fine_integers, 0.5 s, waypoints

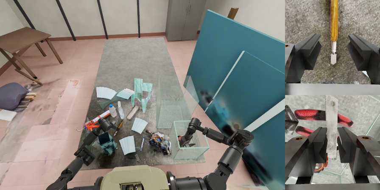R 332 -409 72, -1 0 -100, -35 94 0, 15. L 554 211 67, 24 -14 -96, -47 -88 1, 42. Camera -42 -50 1268, 65 -3 -76, -7 -100 -2
33229,-40916,7208,5644,-30845,32,1489,55445,21121,6690,29472,-7401,4156,4210

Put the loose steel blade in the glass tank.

33101,-40887,6748,5710,-30800,41,0,55440,21127,6702,29469,-7410,4149,4420
